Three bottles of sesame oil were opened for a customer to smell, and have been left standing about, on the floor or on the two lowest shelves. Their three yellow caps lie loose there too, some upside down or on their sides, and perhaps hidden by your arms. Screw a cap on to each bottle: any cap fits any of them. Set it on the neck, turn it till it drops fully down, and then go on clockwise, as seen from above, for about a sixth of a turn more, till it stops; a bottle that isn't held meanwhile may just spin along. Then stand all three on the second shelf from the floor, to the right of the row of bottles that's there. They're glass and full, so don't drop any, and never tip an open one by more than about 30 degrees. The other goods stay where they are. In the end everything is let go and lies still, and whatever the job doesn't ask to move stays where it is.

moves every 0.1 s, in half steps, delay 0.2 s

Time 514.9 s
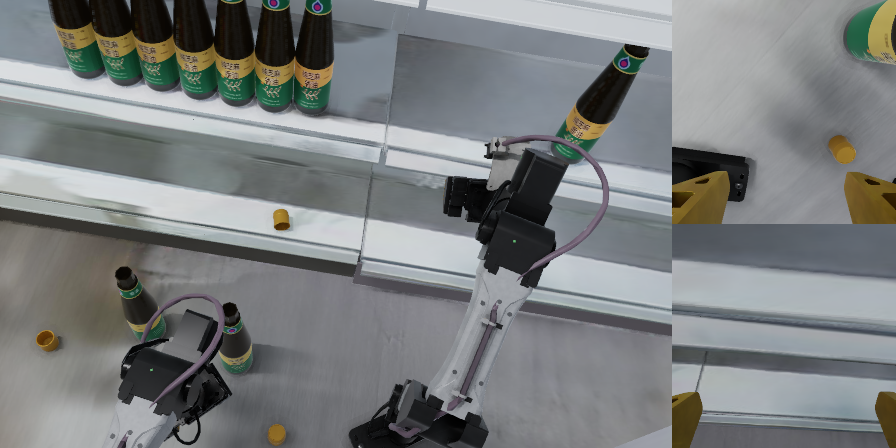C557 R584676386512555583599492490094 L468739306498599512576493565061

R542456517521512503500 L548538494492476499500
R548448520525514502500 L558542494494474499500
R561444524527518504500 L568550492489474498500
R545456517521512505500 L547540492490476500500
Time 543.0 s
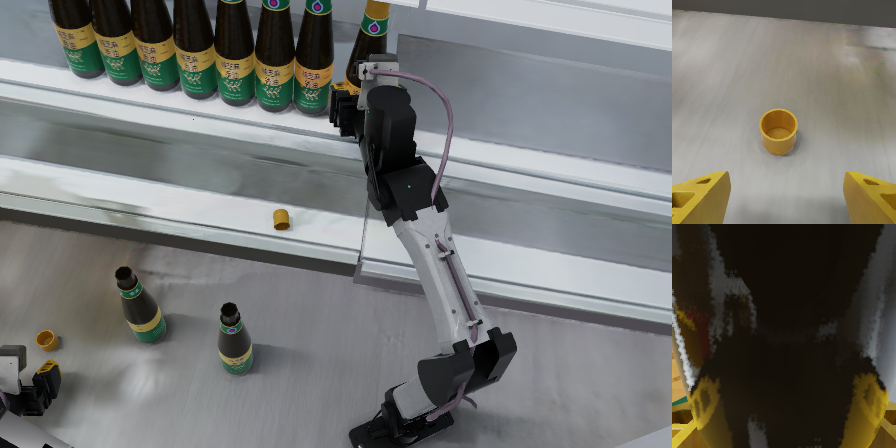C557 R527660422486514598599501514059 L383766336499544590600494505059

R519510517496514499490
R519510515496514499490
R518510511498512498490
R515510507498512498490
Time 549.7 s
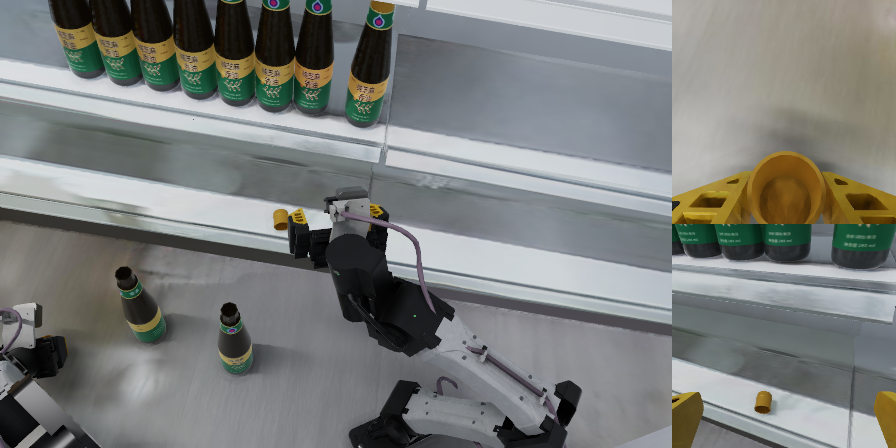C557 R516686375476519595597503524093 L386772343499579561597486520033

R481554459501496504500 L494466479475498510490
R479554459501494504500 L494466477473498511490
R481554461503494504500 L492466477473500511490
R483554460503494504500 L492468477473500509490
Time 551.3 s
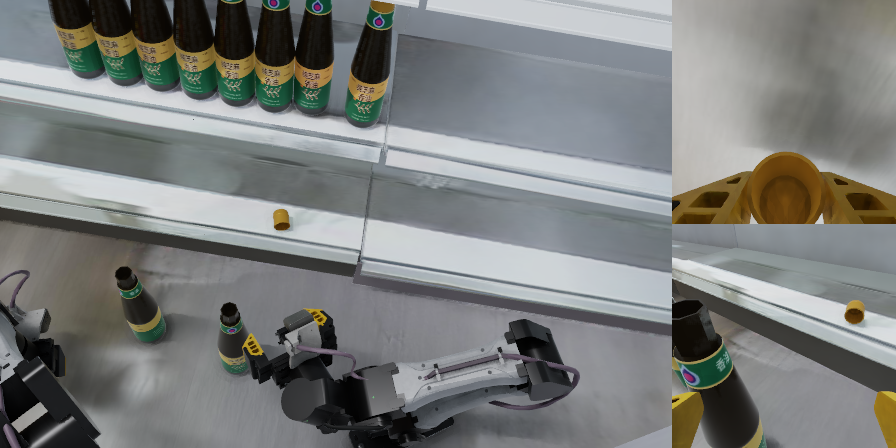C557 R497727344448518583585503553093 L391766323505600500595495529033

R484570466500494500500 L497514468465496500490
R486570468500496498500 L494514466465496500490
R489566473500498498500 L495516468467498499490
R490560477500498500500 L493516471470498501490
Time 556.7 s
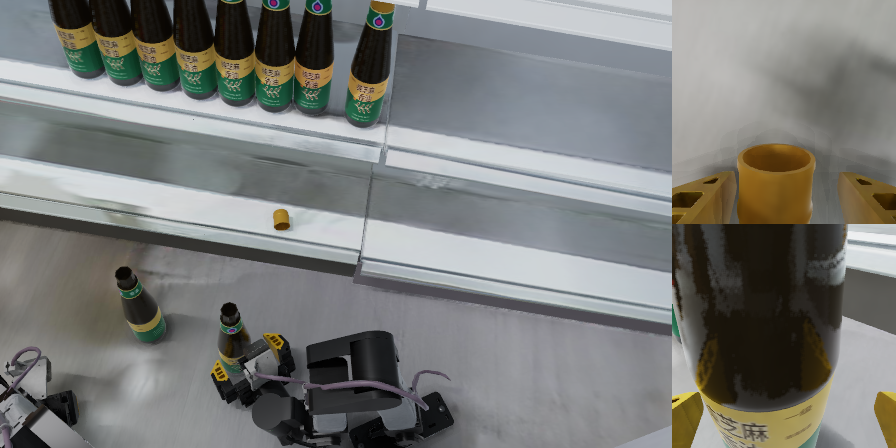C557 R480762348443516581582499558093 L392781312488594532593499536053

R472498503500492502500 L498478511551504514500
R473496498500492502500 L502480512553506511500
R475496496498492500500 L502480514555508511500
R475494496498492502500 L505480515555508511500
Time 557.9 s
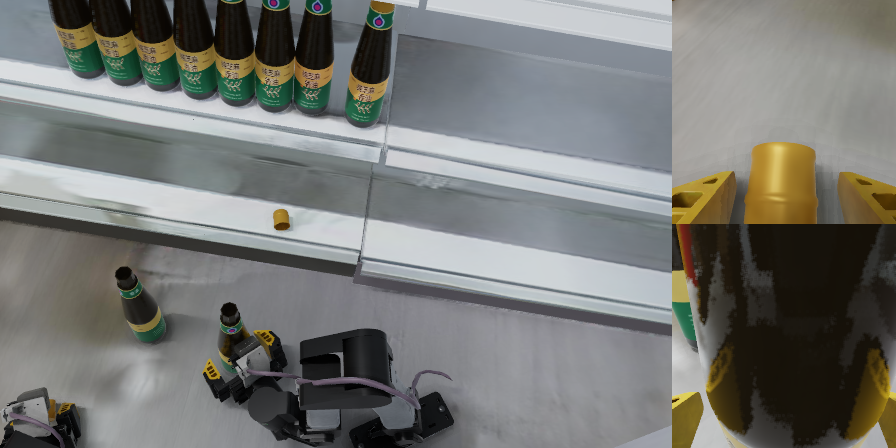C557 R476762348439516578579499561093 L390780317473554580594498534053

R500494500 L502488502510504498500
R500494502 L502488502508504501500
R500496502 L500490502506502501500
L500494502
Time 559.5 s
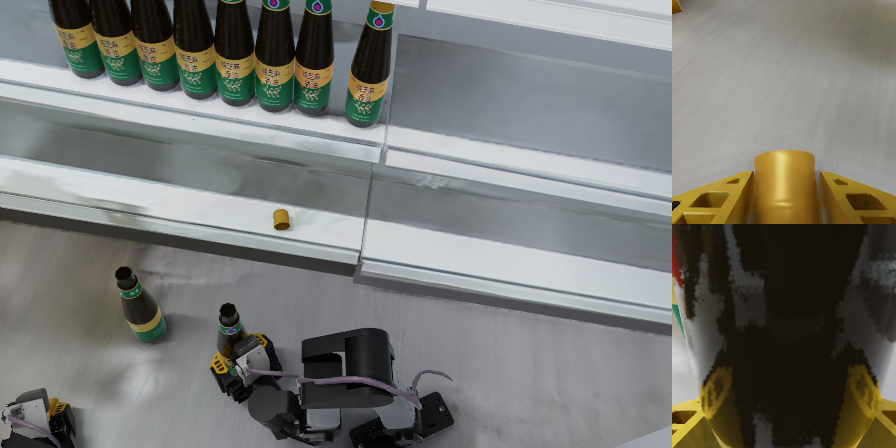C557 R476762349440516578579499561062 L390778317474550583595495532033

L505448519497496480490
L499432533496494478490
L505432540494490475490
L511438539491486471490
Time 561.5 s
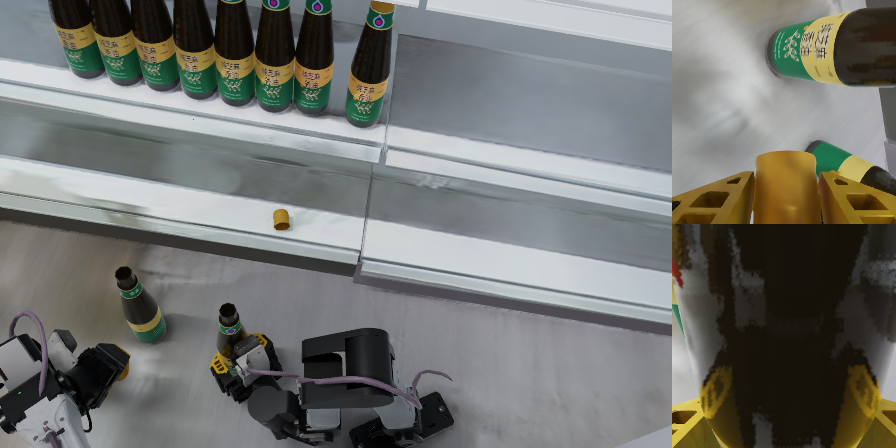C557 R476762349440516578579499561062 L434746327526580554543440568033

L550436522489488473490
L546442521492490475490
L546440521491488473490
L554436519486488468490
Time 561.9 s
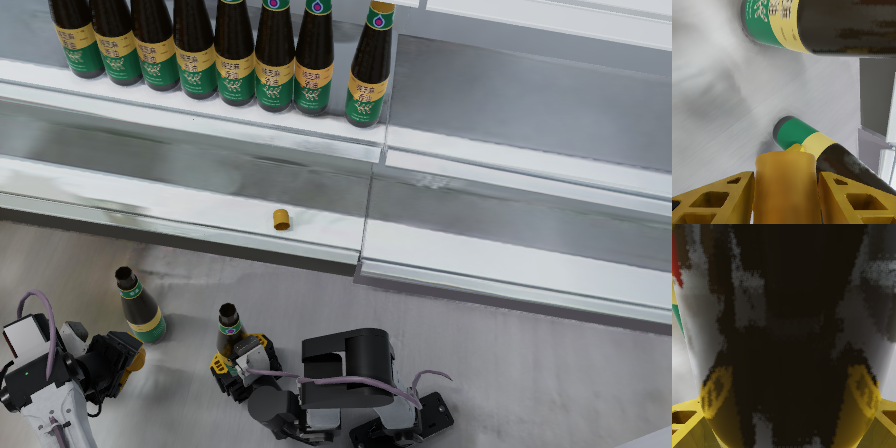C557 R476762349440516578579499561062 L441739328533580551533440573033

L548442518489490473490
L550438520489490471490
L558434517486488468490
L550442518489490473490
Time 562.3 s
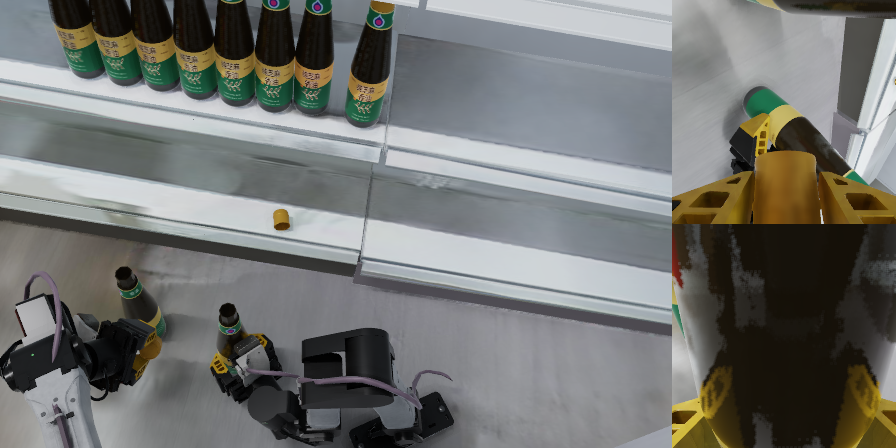C557 R476762349440516578579499561062 L449730330542578547520442579033

L552438518489490471490
L557434515484490466490
L549442514487492472490
L551438514485490470490
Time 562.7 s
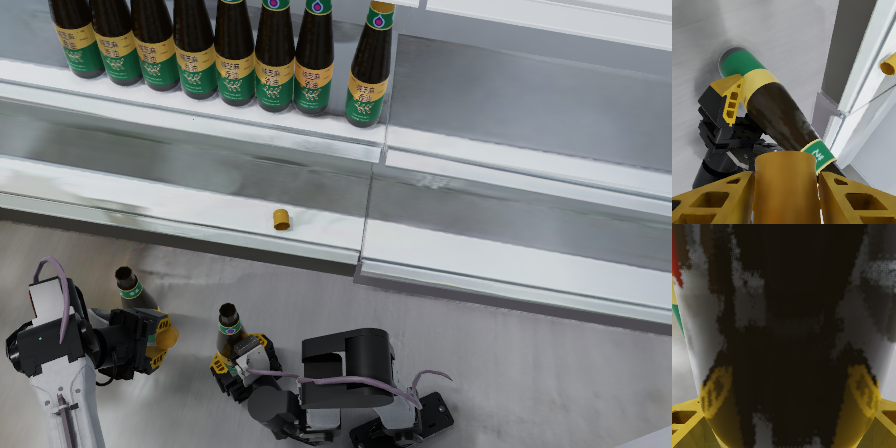C557 R476762349440516578579499561062 L458722332552574543507446584033

L559432510482490467490
L550442510485492472490
R500488502 L550442508485494470490
R498478502 L552440507480494469490
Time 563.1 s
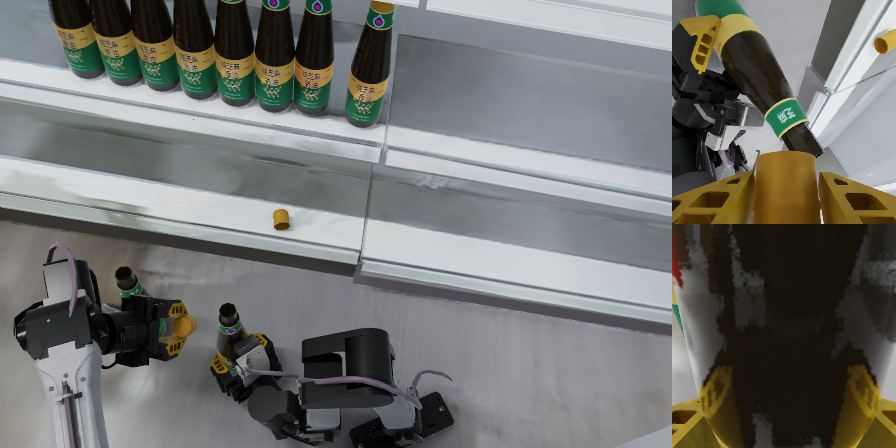C557 R476762349440516578579499561062 L466712334561569539496454589033

R494458511502488498490 L550442508483496472490
R489442518504478499490 L541448505488496476490
R486444515503480504490 L529464501491498485490
R484458513508468501490 L518476501496498490490
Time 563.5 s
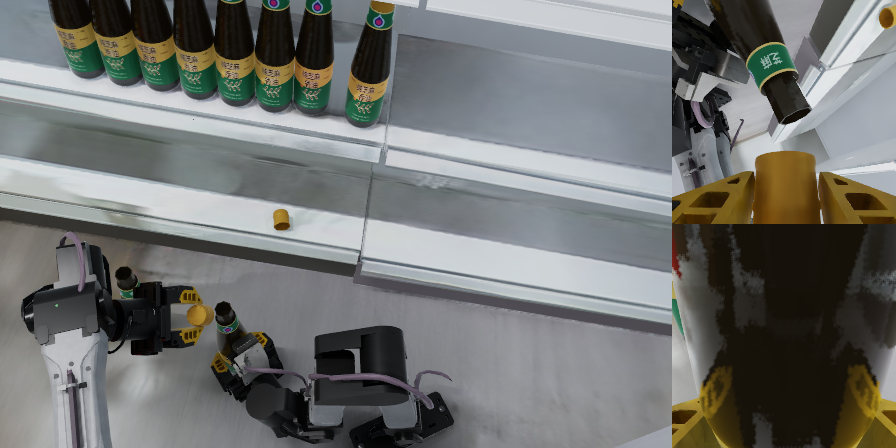C557 R476759351439519577578495563062 L474703335570563535486464592033

R482476513511456492490 L512484500
R483482517516448489490 L510486500
R479476510519442493490 L510488500
R474474490516450497490 L508488499
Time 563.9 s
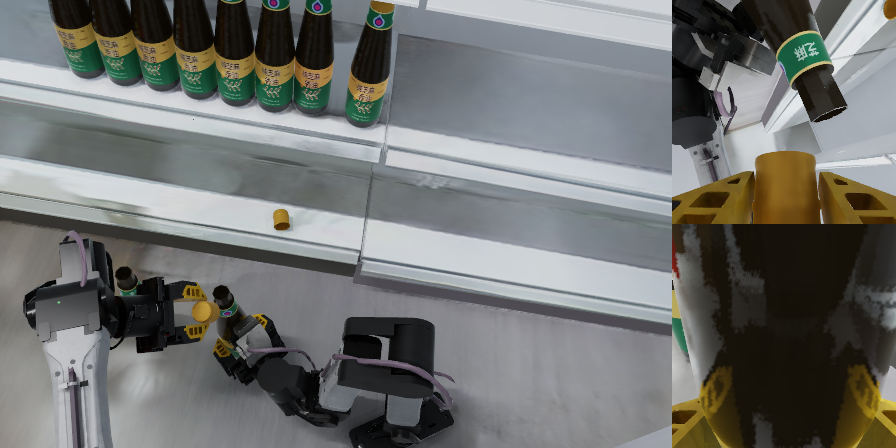C557 R477756357432520570570490571062 L475702335572561534483468593033

R475478484518448497490 L506488499
R477474484520448499490 L504490499
R480474489520454501490 L504494499
R484478487522454500490 L502496500
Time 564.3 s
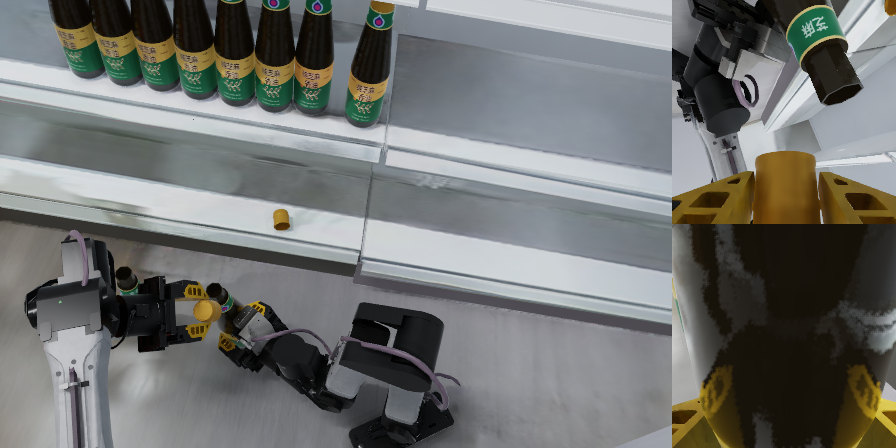C557 R475756360421520558555482582062 L476701335572560534483467593033

R485480484524448500490
R489488482520456499490
R490496477520458499490
R491494473520458501490
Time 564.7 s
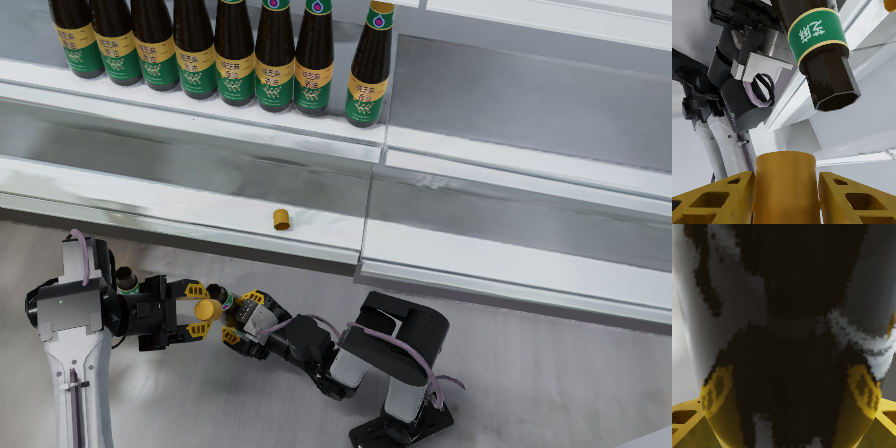C557 R475754364414518548542473586062 L476700335572560534484467593033

R492494475514464502490
R494494475510472500490
R491490473507478503490
R492490477505482505490
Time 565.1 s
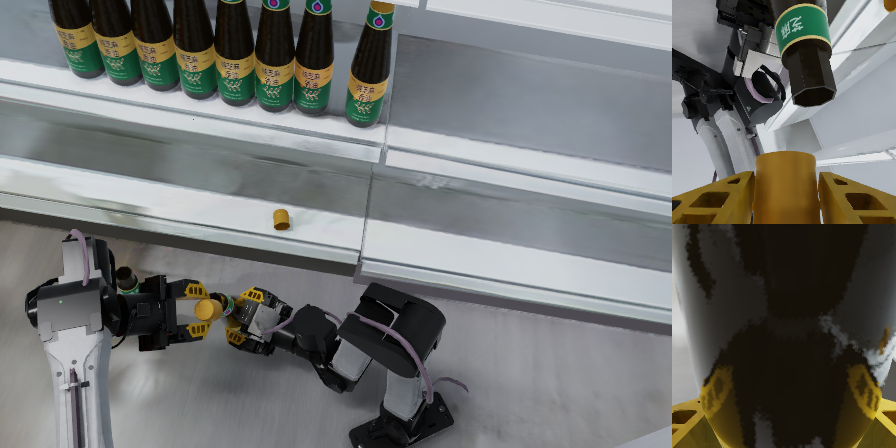C557 R474754363409517539532466589062 L476700335572560534484467593033

R495488483503486506490
R495488485503488506490
R496492487501490504490
R496492490501494504490
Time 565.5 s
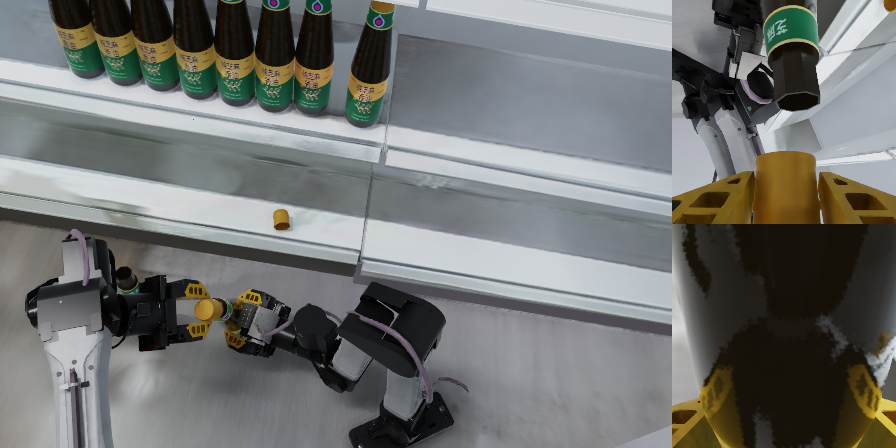C557 R473754362408516535528465589062 L476700335572560534484467593033

R499496494
hold
hold
hold
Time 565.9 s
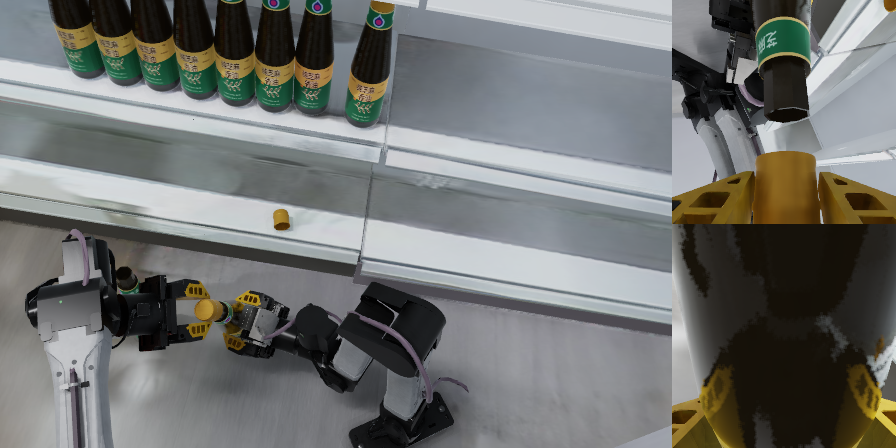C557 R473753360406514532526465590062 L476700335572560534484467593033

hold
L492506501
L484514503
L487518504
L489522506
L491530508
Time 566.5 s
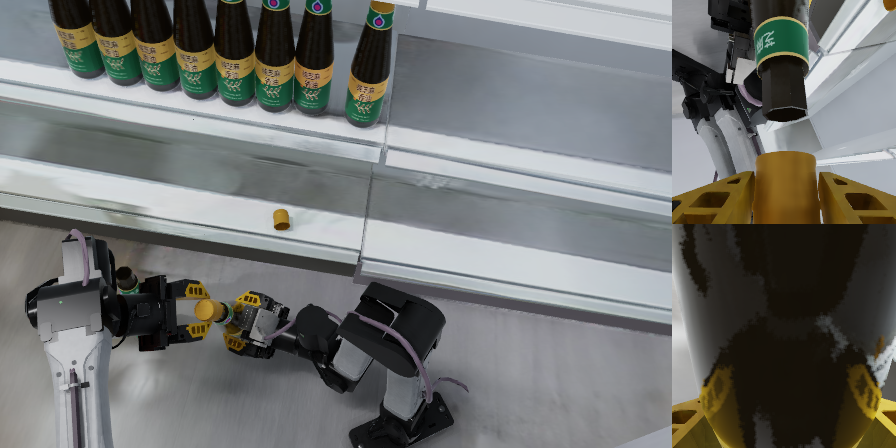C557 R473753360406514532525465590062 L476700335572560534484466593033

L493536507
L495540507494500499490
L495540505494500499490
L499542506492500499490
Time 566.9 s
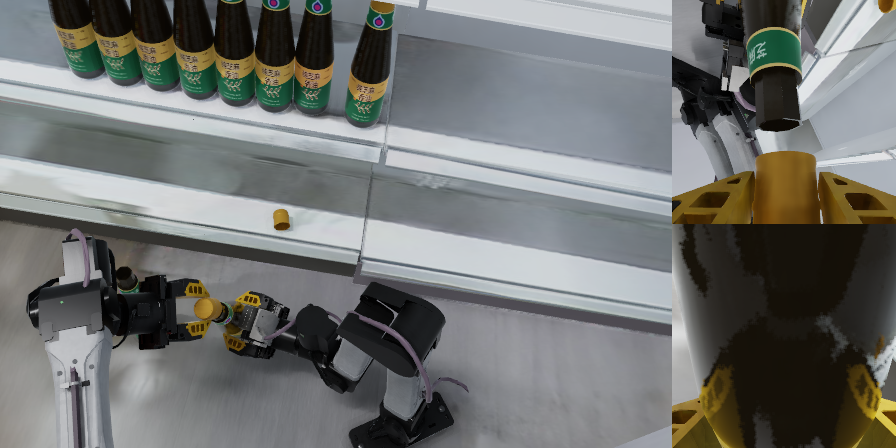C557 R473753360406514532525465590062 L475702337572560535485464592033

L501542508492500499490
L506542509489496504490
L509542507483494509490
L507544505480492514490
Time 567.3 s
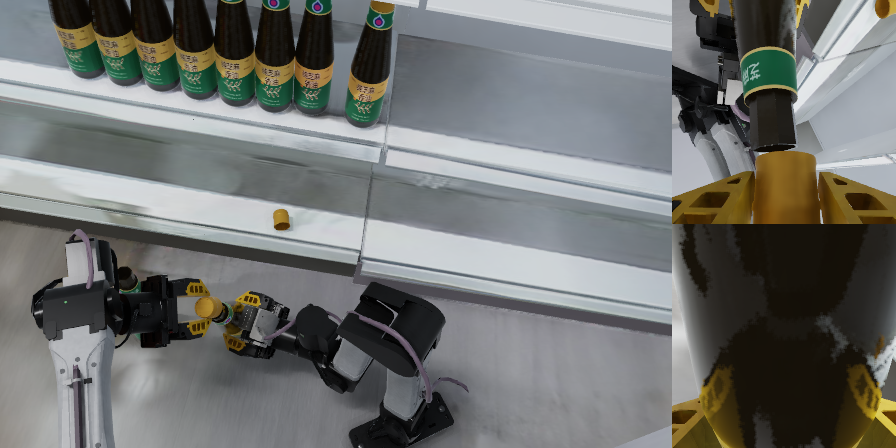C557 R473753360407515533526465590062 L476705339572559536485462591032

R496492499 L500544502480492514490
R495490497 L493548505479490520490
R495488497 L489554508478488524490
R495488497503496504490 L486554511478488526490
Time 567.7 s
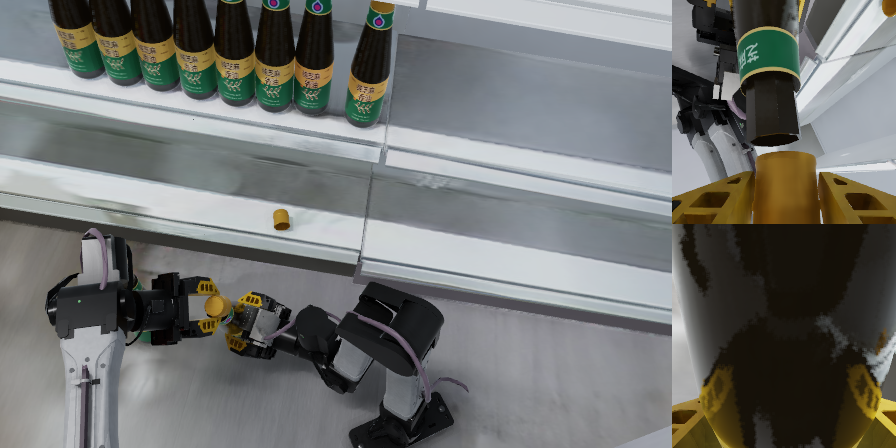C557 R474755361407517534527466590062 L479706339571562534485465593032

R493486497503496506490 L481550509482488523490
R493486495503494506490 L477548508483490519490
R493486495503494504490 L477548508485492517490
R493486495503494504490 L479548508484492515490
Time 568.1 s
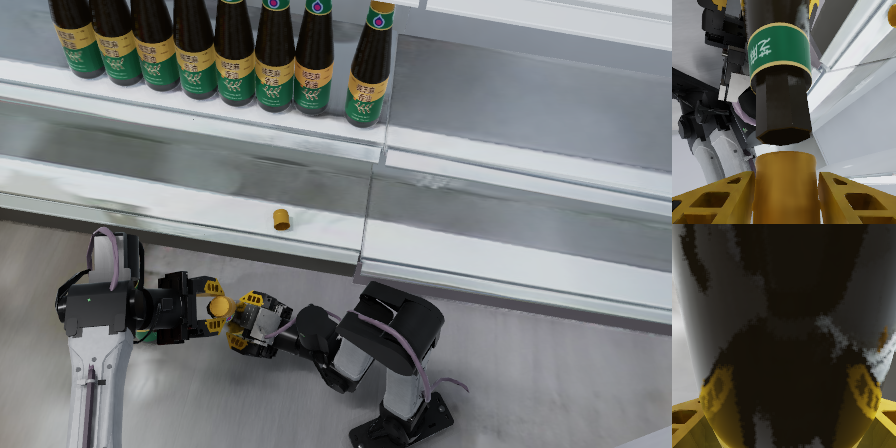C557 R474755361408517535528466590062 L480706340567566534485467593032

R493486495503496504490 L479548508484494515490
R493486497503496504490 L481548505486494515490
R494486499 L481548505486494515490
R494486499 L481550505486494513490
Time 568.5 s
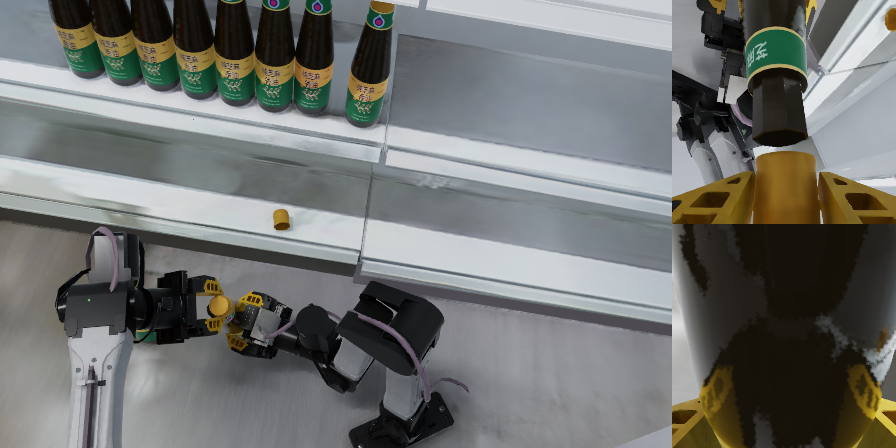C557 R474755361407517533526466590062 L480706340566567535485467593032

R496488501 L481550505484494513490
R496488503 L481550505484494513490
R496488503 L481550505484494513490
R496488503 L477528498486496513490
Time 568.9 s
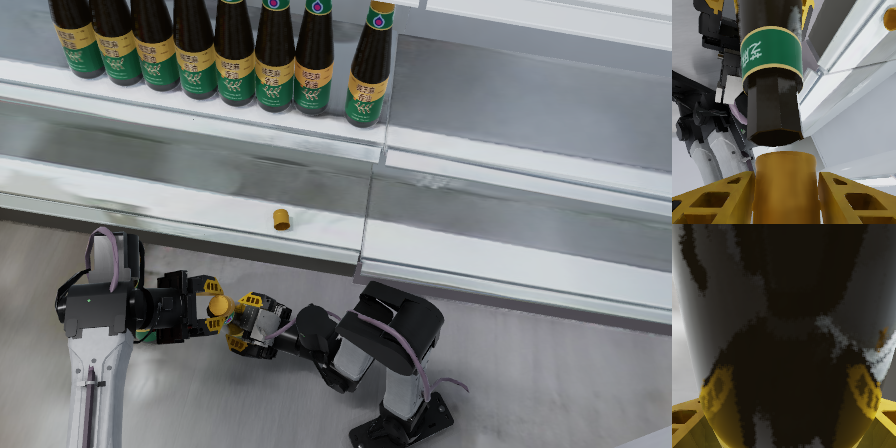C557 R474755361407517532525466591062 L480706340566567535485467593032

R496488503 L476506490486496511490
R496492503 L473490484492500501490
R501506506 L473482486501504492490
R505522505497506494490 L476488492506506485490
R509530505494506491490 L487486496513508482490
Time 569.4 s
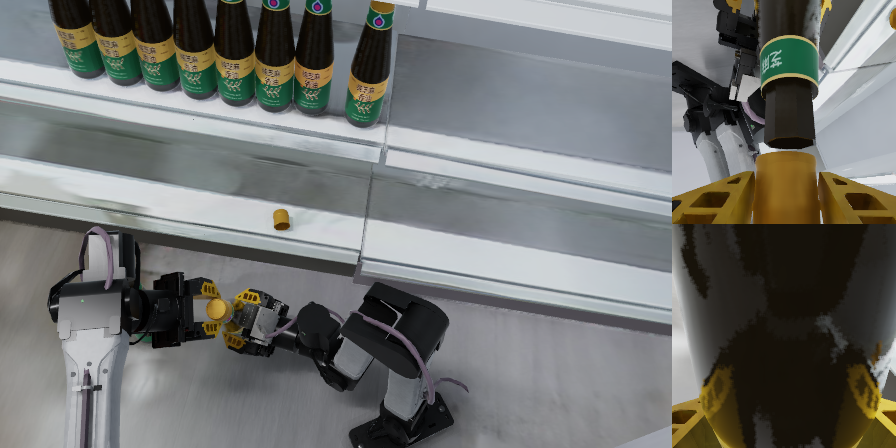C557 R472749360405510530525465590062 L478702336566568532484471594032

R511532504494508491490 L494494501510508486490
R511534504494506489490 L496502501505506491490
R509532505494506491490 L496508499501504494490
R509528503494506491490 L492512499
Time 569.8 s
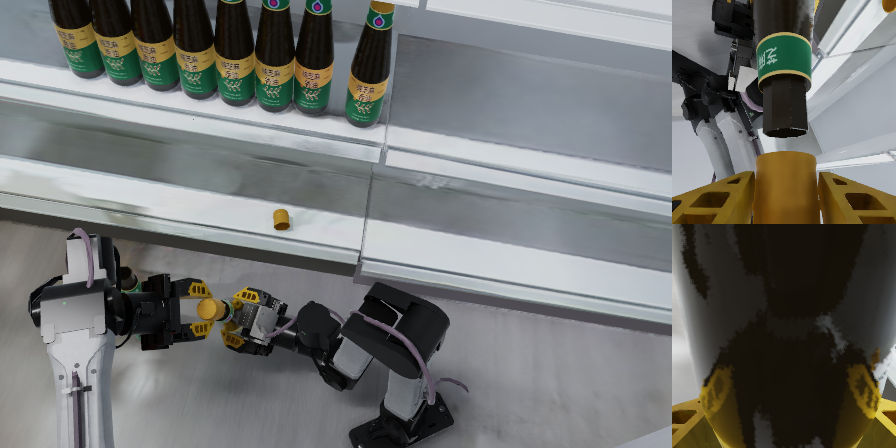C557 R472749360405510530525464590062 L477699335571561534485466593032

R509520503497504494490 L492514499
R506510499 L492516499
R506506497 L494516501
R504504497 L496514501
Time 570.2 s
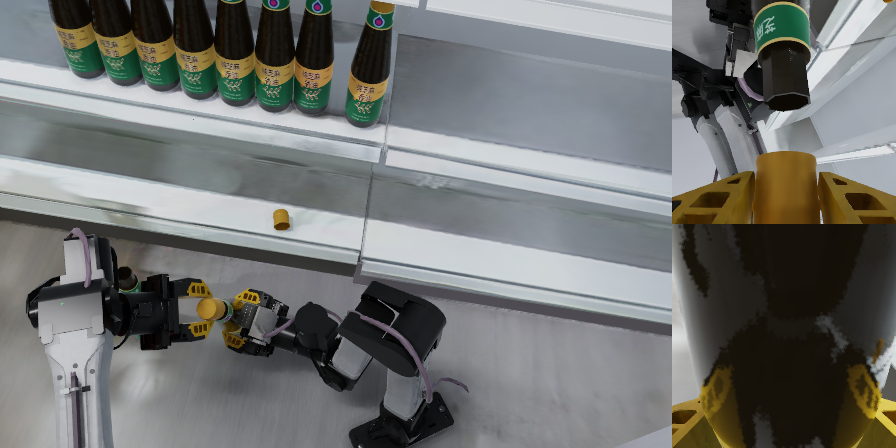C557 R472752361406514532526465590062 L477699335572560535485465592032

L498510502
L498506502
hold
hold
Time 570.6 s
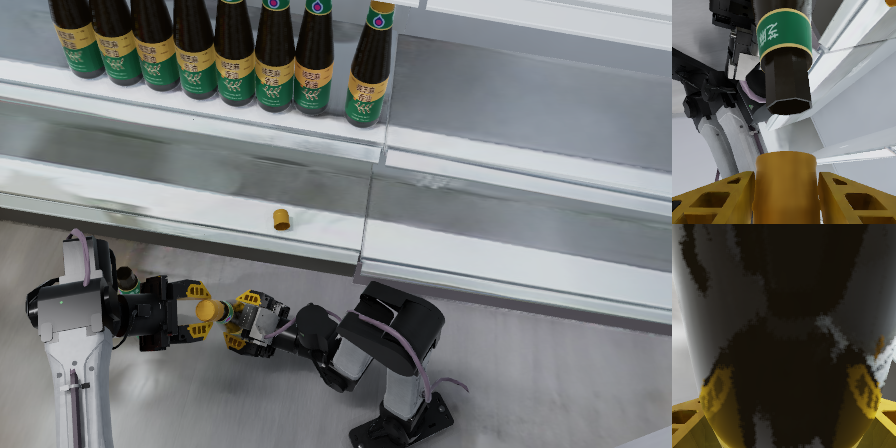C557 R473753361406514532526465590062 L476700335573560534485466593032

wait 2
L490506502
L482512501
L478514504
L482512503
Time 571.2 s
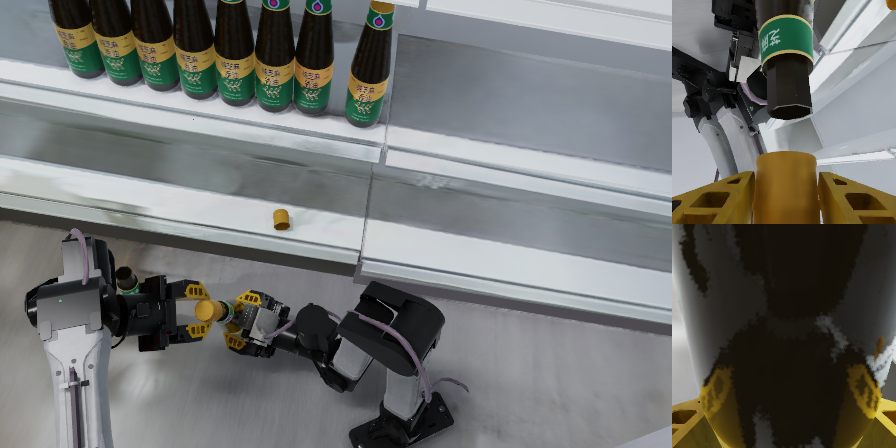C557 R473753361406514532526465590062 L475701335573560534484468593032

L492510503
L499510504
L501514506
L501516508
